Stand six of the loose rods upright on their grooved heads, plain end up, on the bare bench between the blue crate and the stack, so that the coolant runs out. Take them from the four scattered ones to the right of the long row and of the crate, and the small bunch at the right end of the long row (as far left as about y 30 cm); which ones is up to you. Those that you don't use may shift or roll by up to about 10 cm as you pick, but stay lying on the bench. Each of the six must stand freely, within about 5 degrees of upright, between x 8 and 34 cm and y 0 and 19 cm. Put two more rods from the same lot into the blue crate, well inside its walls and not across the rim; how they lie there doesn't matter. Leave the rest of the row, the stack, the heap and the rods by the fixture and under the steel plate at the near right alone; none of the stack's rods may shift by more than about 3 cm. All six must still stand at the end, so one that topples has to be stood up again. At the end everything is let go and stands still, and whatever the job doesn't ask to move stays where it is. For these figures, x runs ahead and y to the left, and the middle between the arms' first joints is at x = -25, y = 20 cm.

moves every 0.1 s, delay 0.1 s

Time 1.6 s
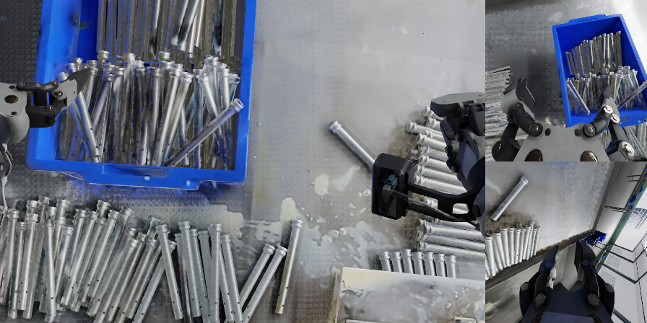C581 R556700300480567571487426566031e619674197 L440689313516559579598501479121e389698215

R496512500495486490500e503486510
R498511500495486489500
R496511500495486490500
R497511500495486489500
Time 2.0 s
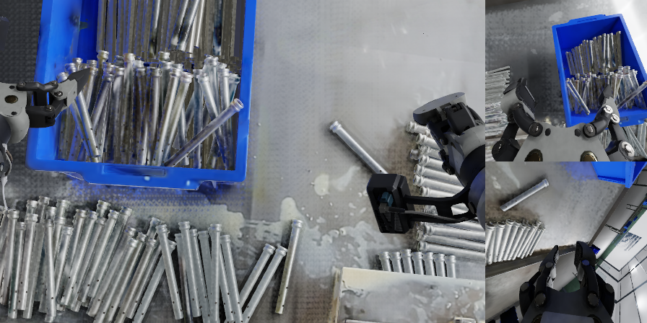C581 R554706299475575561463435566031e620669202 L440689313516559579598501479121e389698215

R500509501495485488500e505456517
R501507502495485488500
R501507502496486488500
R498507502496486488500
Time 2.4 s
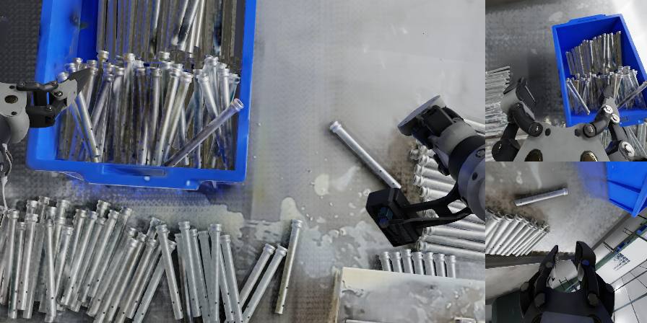C581 R553712297476584548437449559031e620653209 L440689313516559579598501479121e389698215

R495508500495485489500
R495508499496484490500
R495508498497483491500
R494510496498483493500
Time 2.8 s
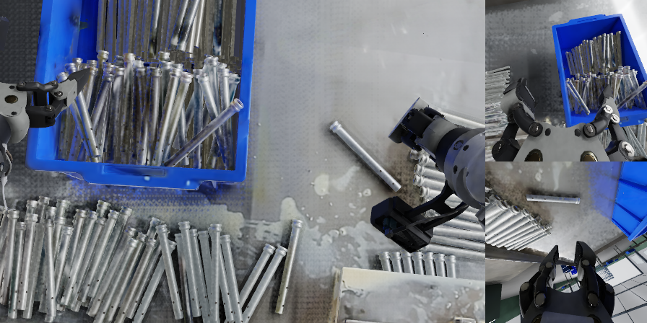C581 R551716296479590538419462544031e618644216 L440689313516559579598501479121e389698215

R494510496499482494500e493478510
R495511495499482494500e492476511
R497509497499483492500
R495510496499483493500
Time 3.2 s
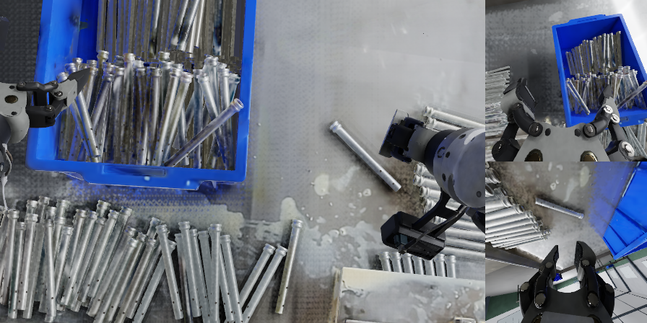C581 R549720294477592532408469525031e615638219 L440689313516559579598501479121e389698215

R494510496499482494500
R495511495498482493500
R495511496499482493500
R494511496499482494500
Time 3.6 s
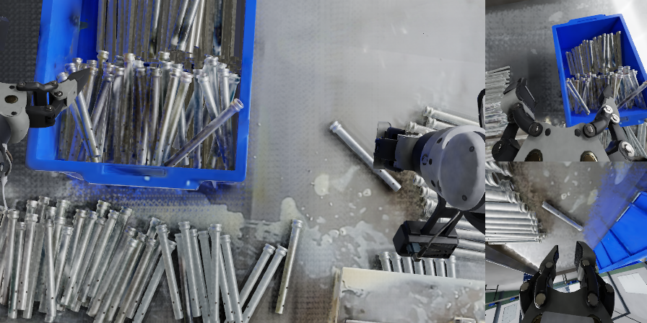C581 R547724292478594525403478500031e612634224 L440689313516559579598501479121e389698215

R495511495498482493500
R496511496498482493500
R496511497499482494500
R499512499499482493500
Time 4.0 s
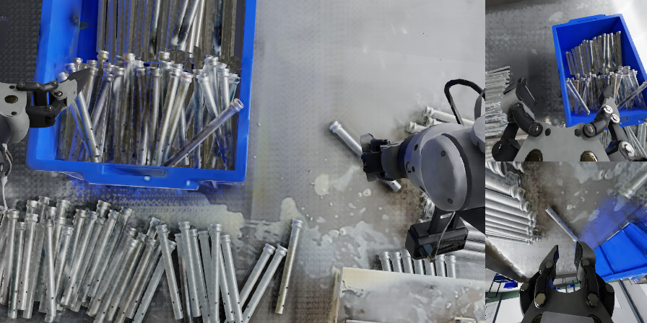C581 R545729290481597517405487471031e607631230 L440689313516559579598501479121e389698215

R500512499499483493500
R501508500499490496500
R501507499499491496500
R502507500499488496500
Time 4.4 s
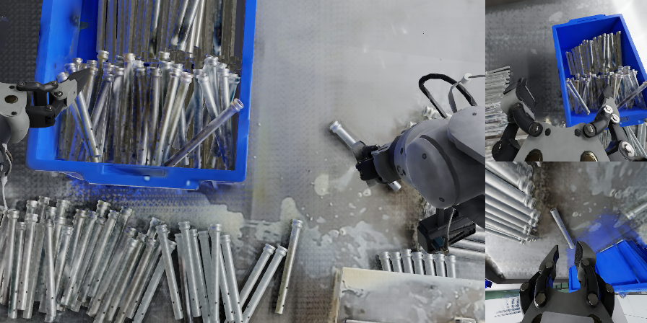C581 R545732291485598514411492456031e603629233 L440689313516559579598501479121e389698215

R501507500499489496500
R502507500499488495500
R501507499498485494500e483490512
R501506500499489496500e484488510
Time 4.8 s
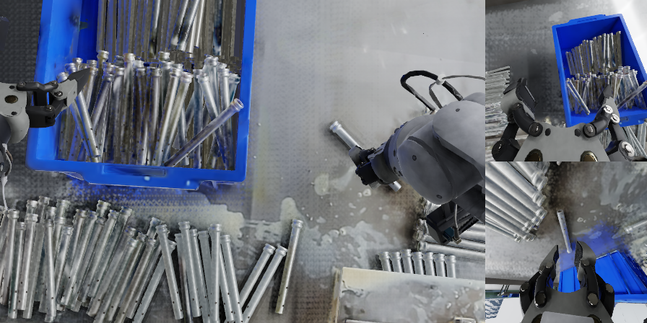C581 R545734291488599510420496440031e600628236 L440689313516559579598501479121e389698215

R501503502500492497500
R501502500499492497500
R502501501500495497500
hold
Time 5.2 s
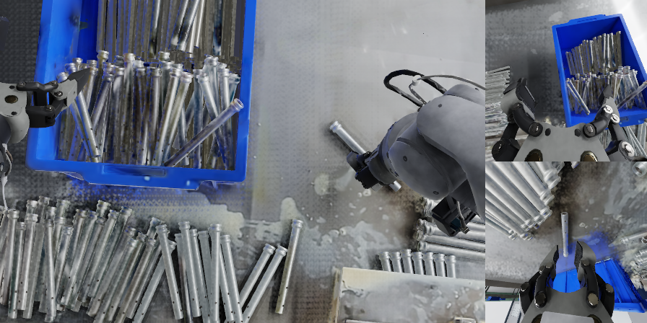C581 R545736291491599508428499431031e595625239 L440689313516559579598501479121e389698215

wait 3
R500503501
R500505501500501500500
R500507501
R500505500e492495504
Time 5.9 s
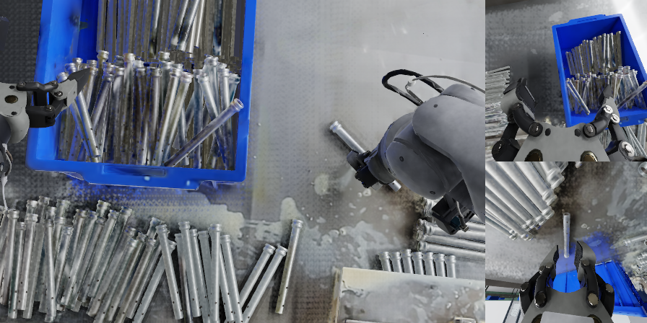C581 R546737291492599508428500431031e594625240 L440689313516559579598501479121e389698215

R499505501500501500500e490494505
R500505502500502499500
R500506502
R499505500
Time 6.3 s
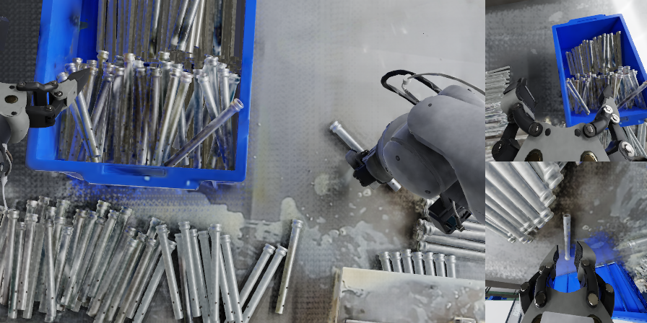C581 R546739292493599508427501432031e592624241 L440689313516559579598501479121e389698215

R499505499
R499506500e493498504
R500508500e492497504
R501504500
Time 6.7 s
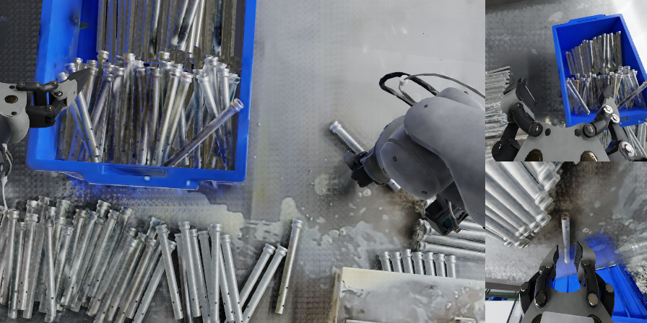C581 R545741292493599508426500432031e591625242 L440689313516559579598501479121e389698215

R500503500
R499503500
R499504500
R500505500
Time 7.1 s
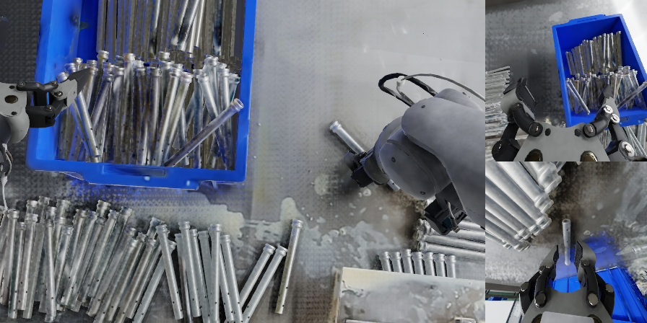C581 R546742292493599508427500432031e589625243 L440689313516559579598501479121e389698215

R500505500
R500505499e494498503
R500500500
R500500500
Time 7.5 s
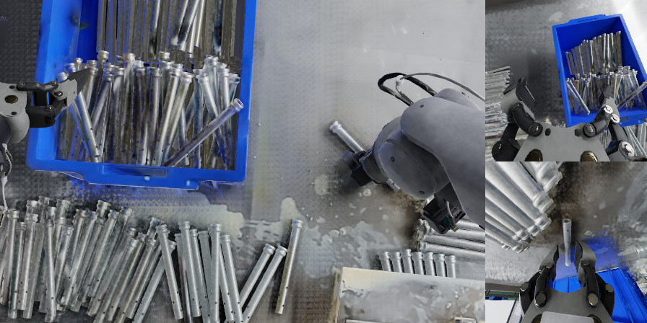C581 R545743292493599509426501432030e588624243 L440689313516559579598501479121e389698215

hold
hold
R500500499500500500470
R500499499500500500470
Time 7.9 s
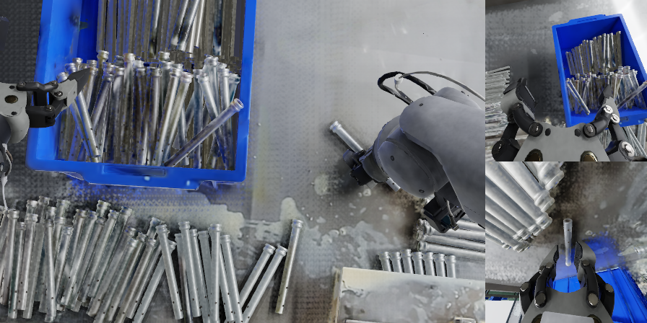C581 R545743293493599509427501432024e588624244 L440689313516559579598501479121e389698215

R499499499500500500482
R500500500500500500491
R500500500500501500491
R500500500500500500491
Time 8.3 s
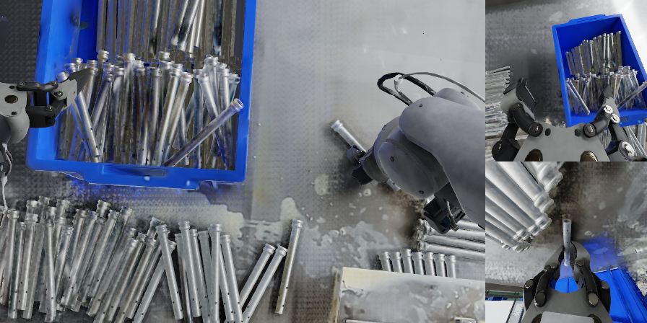C581 R545743292493599508427501432010e588624243 L440689313516559579598501479121e389698215

R500497500499501501491 L501500498500502501460
R499494500498503502491 L502501496499504502460
R499489502496507505491 L503501491499508504460e479483498
R499486502494510508491 L504502487498511506460e472476497
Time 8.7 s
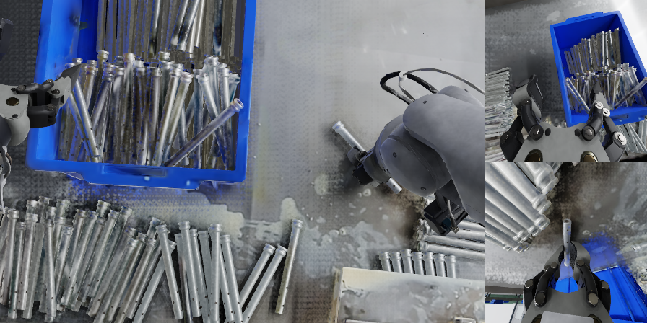C581 R545742291491599505424497435010e589624243 L441689311519560578597503474085e388697215

R500485504493513509491 L504503483498514509460
R499486505491514510491 L507503481497516509465
R497488507491514510491 L507502480497516508481e476473498
R497490508491514510491 L507502481497516509493e473466499
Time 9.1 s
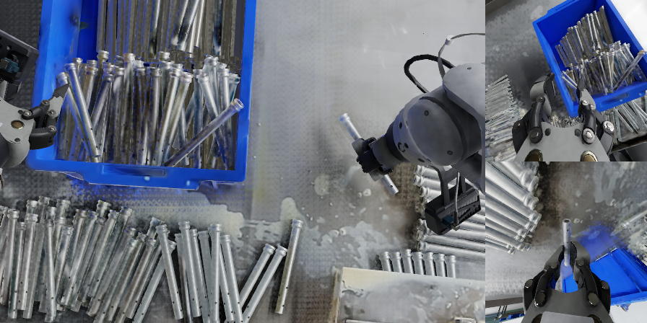C581 R544736291479598495416480450010e592625241 L444690304528566570588511454035e379689214

R496490509491514510491 L505503481498516510500
R496490510491514510491 L507502481498517509500
R496490509491514510491 L507501481497517509500e484470503
R496491509490514510491 L506501481497516509500e483464505
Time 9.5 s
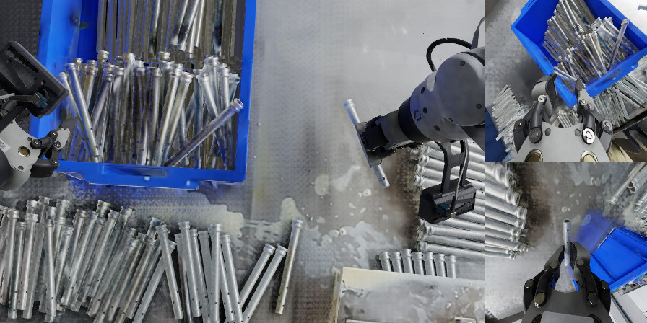C581 R542732293464593487412462472010e594629242 L448691296536573559572519433031e372679214

R496491509490514510491 L504502482498516510500
R496491509491514510491 L506502482498516509500
R497491509491514509491 L507502482497516508500e494477509
R497491509490514509491 L508501482497517508500e495476510
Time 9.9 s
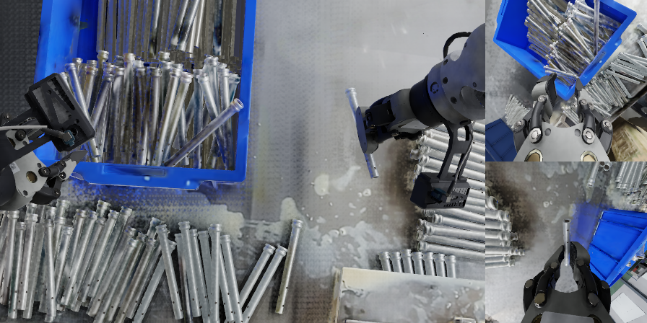C581 R539728295449584482415448496010e594634242 L451692288539580546551523417031e368670216

R496491509490514510491 L505502482498517509500
R496491509490514510491 L507503482498516509500
R496491508490514510491 L510506481498517508500
R496491508491514510491 L513508480499518506500e502491512
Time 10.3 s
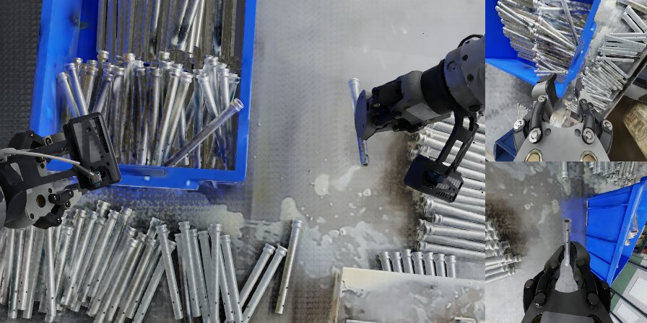C581 R536723298433572481426437524010e595639243 L454694280538587531522524406031e368665221

R497491508491514510491 L515512478500518505500e500488509
R497490508490514510491 L514516477500518506500
R496492509490514510491 L516518477500518506500
R496493509490514510491 L518519477500519505500e507502513
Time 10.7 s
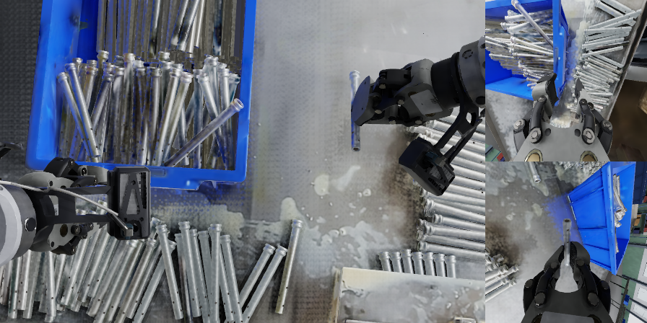C581 R533719301422561486440434544010e597643242 L460699272537590522499524403031e370664225

R496497510490514509491 L518519476500519504500e507499513
R496499511490514509491 L516519476501519505500
R495502511490514510491 L518519477500519505500
R495503512490514510491 L519519478500519505500
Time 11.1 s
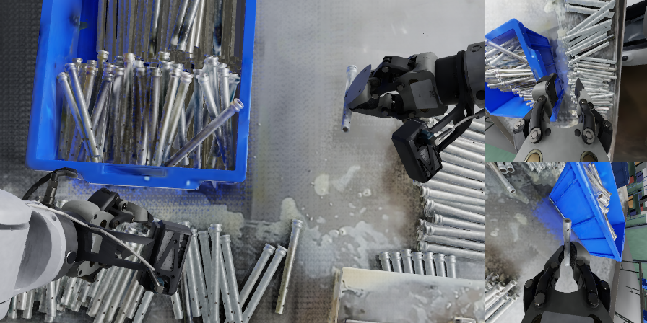C581 R530717305413549494459435564010e598647241 L467707264536593512471524407031e373667231

R495504511490514510491 L521519485500519504500e518502524
R495503511490514510491 L523519490500519504500e521498527
R495503511490514509491 L521519498501519506500
R494502511490514509491 L523518500501519505500
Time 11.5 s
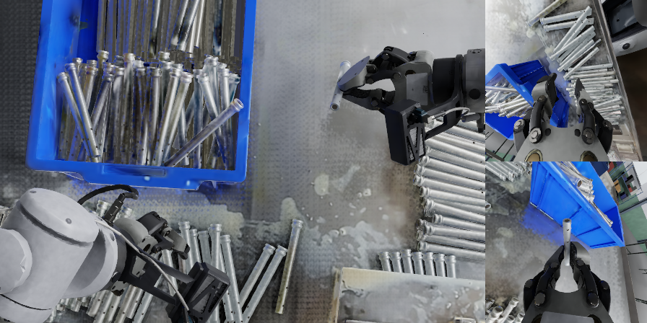C581 R527717310407536506482442579010e599653240 L475715259531595503445521419031e381670240

R494502510490514510491 L522516502500518505500
R494503510490513510491 L520515502500518505500e526483529
R494503509490513510491 L518513502500519505500e522440538
R494502510490513510491e505516491 L513512505502519506500
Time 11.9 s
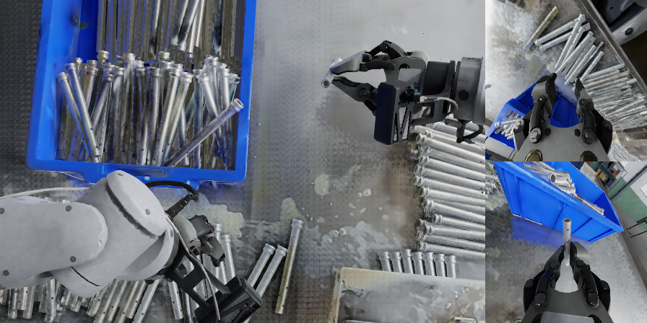C581 R524717316406524522509455589010e601658238 L486722258526596492422516440031e394663252

R494503509489513510491e505516491 L506511509503519507500
R494502510489514511491 L504510507503519507500e541428520
R494503508490514510491 L501510508503519507500
R495504507491513509491 L500509506503518507500
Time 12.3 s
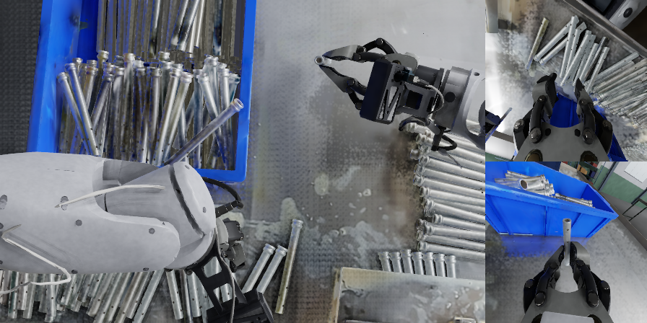C581 R521718320408517536530470591010e602663236 L490726259517598489409511461031e405639262

R497503503494507506491 L499505505502510505500e526472502
R497503502494507506491 L499504503501510504500e521479501
R497503503493509507491 L498505503501512503500
R496504501494508506491 L499506502501511503500
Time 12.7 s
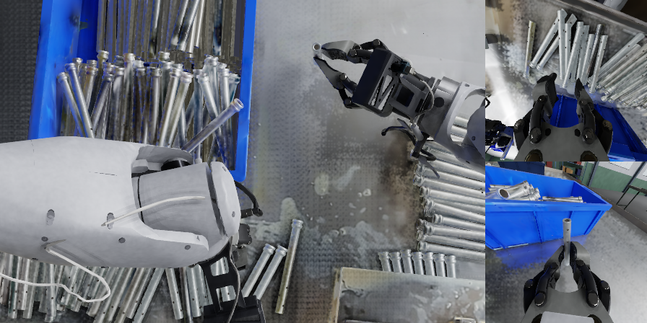C581 R520718323412512547544483588010e603665234 L490728261509599488403506479031e416628264

R497504502493509507491 L499505501501512504500e521487500
R497504503492511508491 L499505501501513504500e524484499
R498503500495507505491 L499503502501508502500
R498502498496504503491 L499502502501504502500
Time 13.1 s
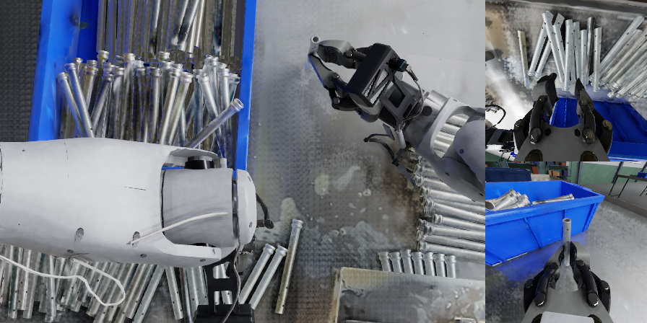C581 R519720324418510557557496582010e604668232 L490730260503599487400502495031e423624265

R500501501497504504491 L500501501500504502500e517484496
R499500500498502503491 L500501501500503501500e515485496
L497500505
L499500502
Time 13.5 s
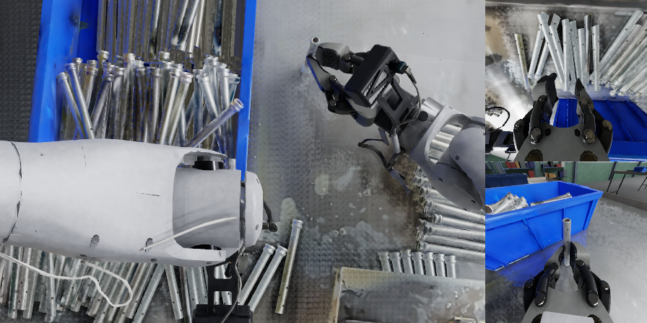C581 R518720324420509560560501580010e604669232 L490731261500599487400500500031e428620264

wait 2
R500502501
R500505500
R500506500
R500506500
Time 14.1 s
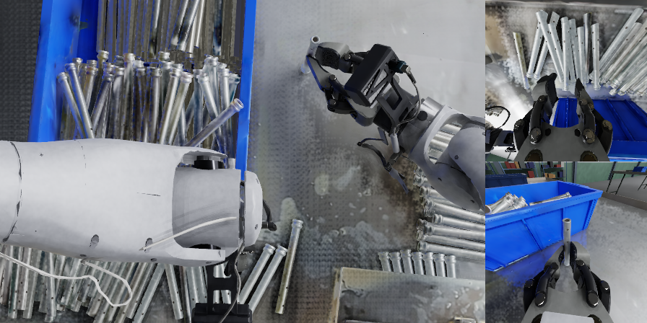C581 R518721325421509560560501580010e604669232 L490731261500599487400500500031e428620264

R500506499
R499507499
R499507499
R499507499
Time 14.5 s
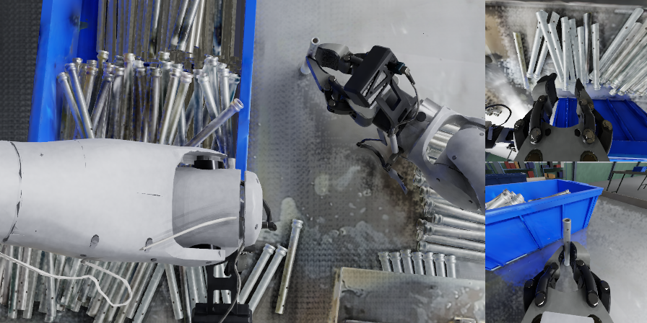C581 R518723325421509560560501580010e603670232 L490731261500599487400500500031e428620264

R500500500
R500500500500500500491
hold
hold
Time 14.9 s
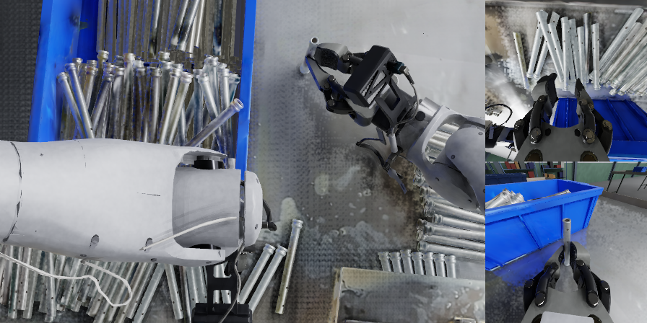C581 R518723325420508560560501580010e603670232 L490731261500599487400500500031e428620264

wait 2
L500503501
L500506501
L500508501e514492497
L500509501e518488495
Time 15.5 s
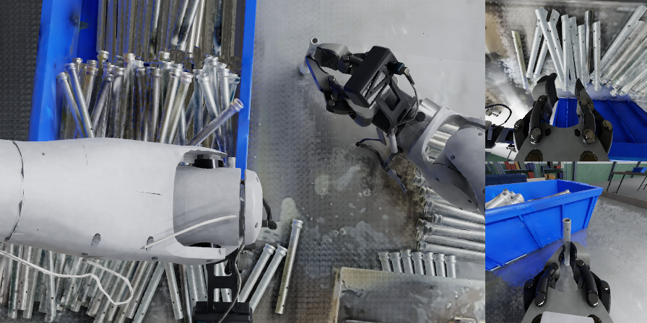C581 R518723325421508560560501580010e603671232 L490732261501599487400501499031e429620264

L497508503
L498507501
L500505500e514490495
L500504499e517487493
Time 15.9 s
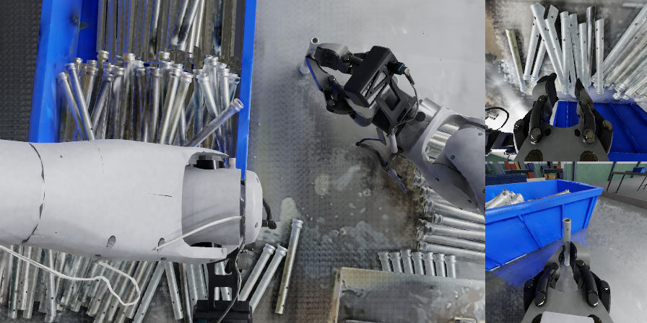C581 R518723325421508560560501580010e603671232 L491735261501599487400501499031e434617263

L497503502
L498504501
L499504500
L500506500e512495496
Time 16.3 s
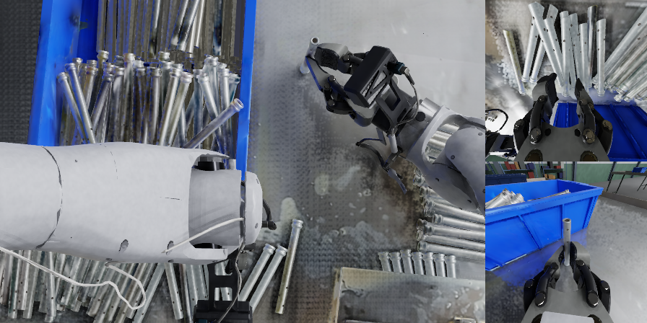C581 R518723325421508560560501580010e603671232 L490736261500599487400500500031e438615262

L500507500e514495496
L498503502501499501469
L499501501500499500469
L498501500500500500481
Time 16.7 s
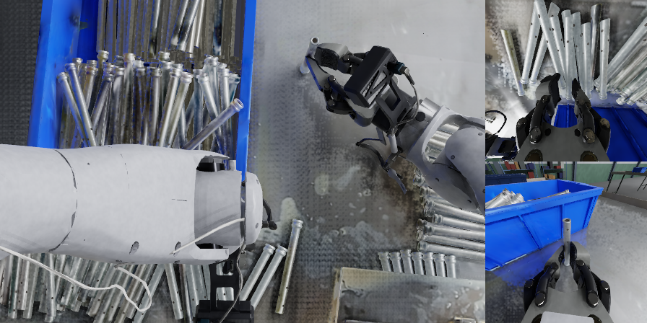C581 R518723325421508560560501580010e603671232 L490738262501599487400501499016e441614261

L499501499500500500490
L499501500500500500490
L499500500500500500489
L499500499
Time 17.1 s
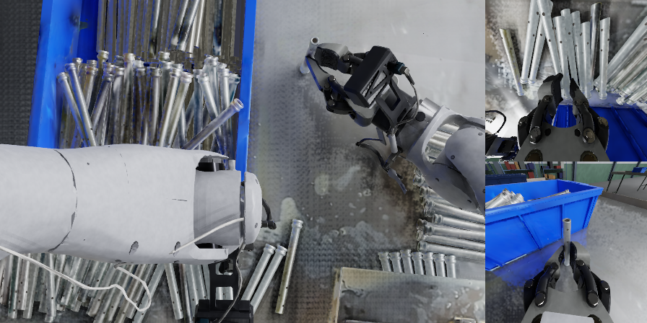C581 R518723325421508560560501580010e603671232 L490738262501599488400501499012e441614261

hold
hold
hold
hold
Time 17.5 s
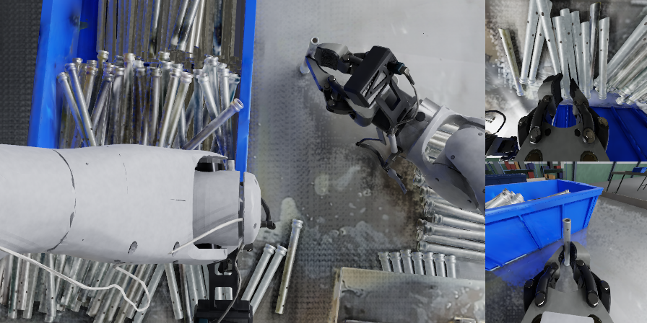C581 R518723325421508560560501580010e603671232 L490738262501599488400501499012e441613261

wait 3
R500500500500500500525 L500496500
R500500500500500500525 L499492500
R505498496500500500520 L496481500
R510496492 L492472500e491473486
R512494486501498498487 L488466500502500499490e486468482
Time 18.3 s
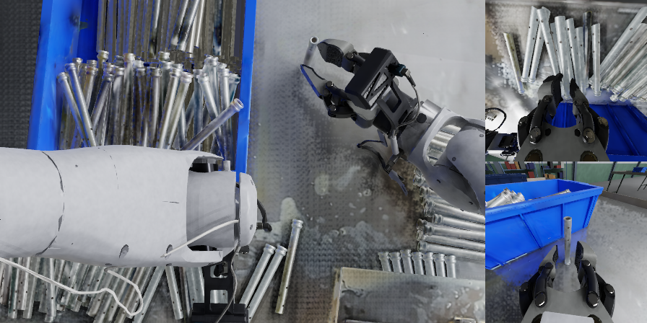C581 R519723324421508560560501580033e604670231 L488733260501599487400500499012e438610259

R512493483502496496487 L483466501
R512492482501496496491 L483468500
R508493482502495494500 L483468500502501499490
R504493481503494492500 L481468500503501498490
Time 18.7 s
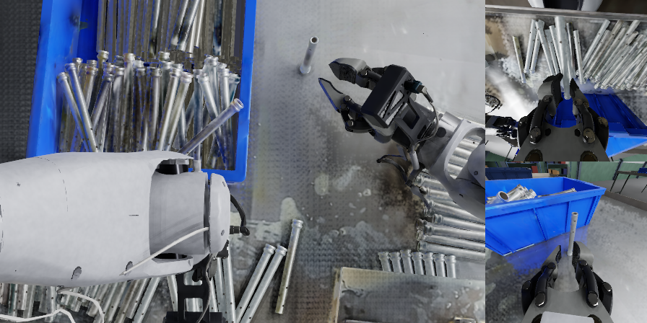C581 R524721317418512556556496583021e609666227 L482721259501599488400501499012e431599252

R502493480503493492500 L480468499503500498490e477472472
R502494487502495495500 L487478500e489479477
R502494485502494494500 L486479507
R501494478503491490500 L482475511502500499490
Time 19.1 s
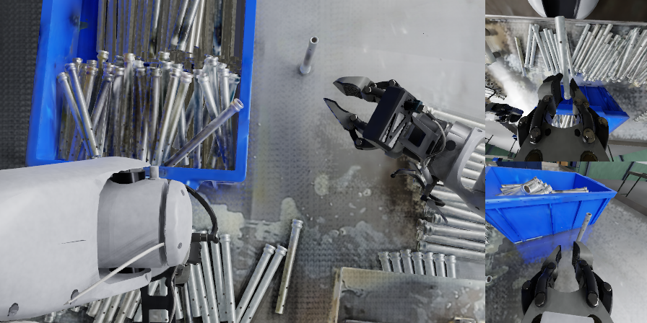C581 R524720309414519548546486588021e613662223 L474709258502599490400502500012e422590242

R502493480503493492500 L484477512503500499490
R502492481503493492500e509494485 L487483521502500499490
R501494477503491490500e509494483 L488487530502500498490
R501491481504493492500 L491489532503499498490e496497495
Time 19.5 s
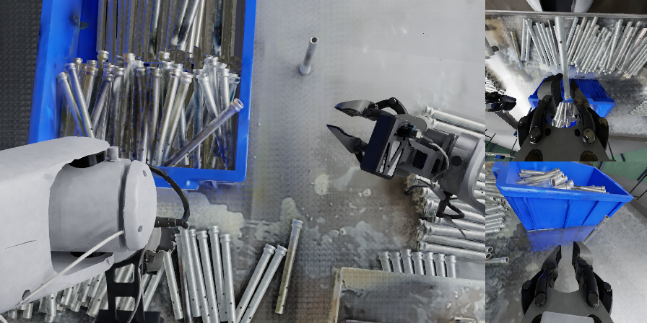C581 R525719301413528539534478591021e616659219 L469703263503600492400503501012e417587238

R501492483503493493500 L493493532e501499500
R501493482503492492500 L493496537502500500490
R501493481504493491500 L493498539502500499490
R500494487502495494500 L495499526
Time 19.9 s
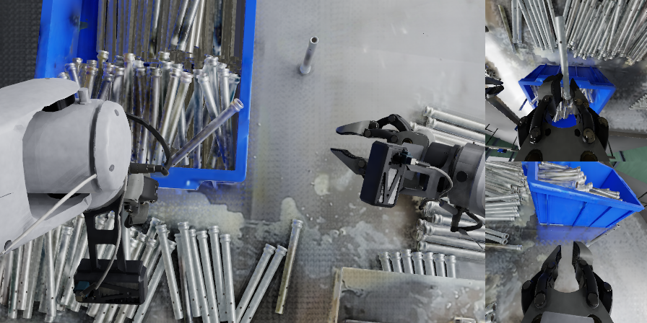C581 R525718293413537531521469593021e618656214 L465700276505600494400505501012e416588238

R500494485502494494500 L495499526502500499490
R501495481503493492500 L494498532
R501493479503492492500 L493498537
R501492477504491490500 L493498537502500499490
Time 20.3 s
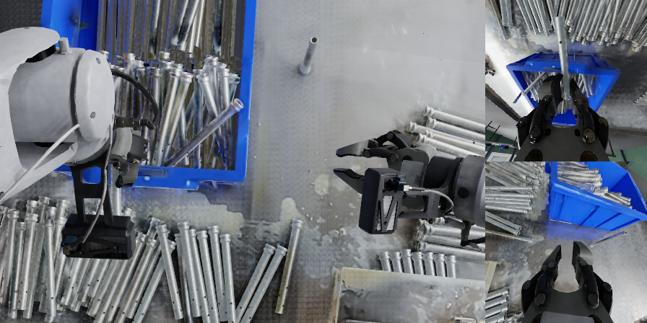C581 R526717285414545525508464593021e620654210 L462700287506600495400507502012e416590242

R501492475505490489500 L493498538503500499490
R500492480503493492500 L494499529
R498494480503492491500 L495499527502500499490
R495496475505489488500 L494498530
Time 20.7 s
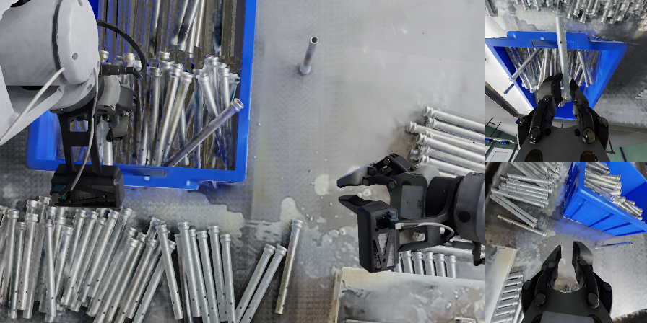C581 R527716276419556517491460591021e622651206 L460699300508600498400508502012e417594246

R487498474506487487500 L494500531503500499490
R483502475505487486500 L496503526503500499490e498512510
R479505476505487486500 L497507518502501499490e496511509
R477506477505486487500 L499509514502500498490
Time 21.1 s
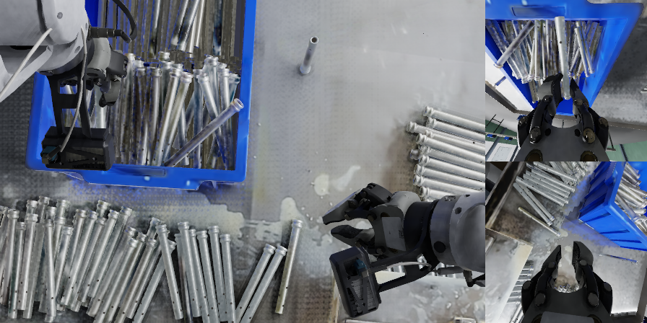C581 R524718266429570509468457585021e621650207 L457700310509600501400509503012e418598249

R477507476505486486500 L500512510503500498490
R477507476505486486500 L500513507503501498490
R479508476504486487500 L500512504
R483509479504486486500 L501511503502500499490
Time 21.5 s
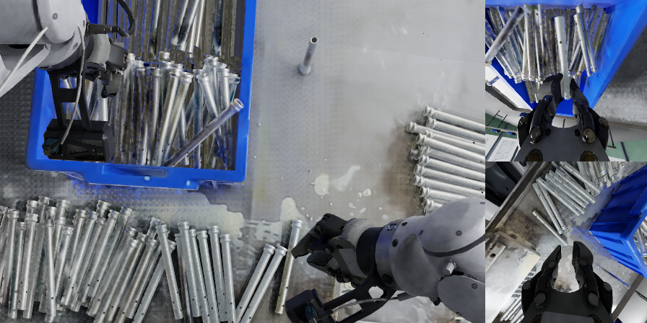C581 R517722257444583504445460574021e617647217 L457705313512599504401512504012e416601252

R489512484504486486500 L501509505503500498490
R492513487505485486500 L501509503502501498490
R496514490505486486500e475479533 L500507502
R497513491504486486500e471474533 L500505502502501499490
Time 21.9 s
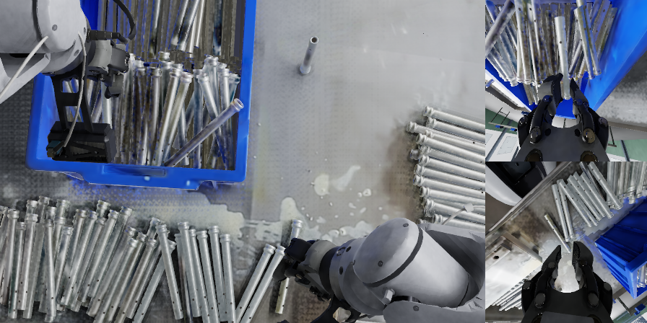C581 R514728251463593501424469557021e609643230 L457709314514599507401513505012e415603253

R500508496503491490500 L500502502
R500507497503491491500 L500501501
R501508496504490489500 L500501502
R500506496503493491500e473474518 L500500502
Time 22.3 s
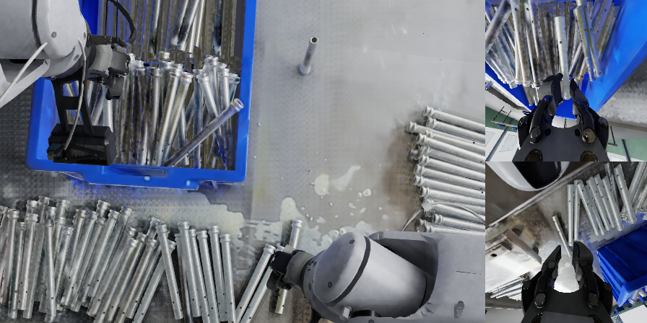C581 R514731250475597502414477546021e601637238 L457710315514599508401514506012e415603253

R500505497502493492500e469469517 L500499503
R503505500503491489500 L500499503
R501505500503491490500 L500499503
R501505499503490489500
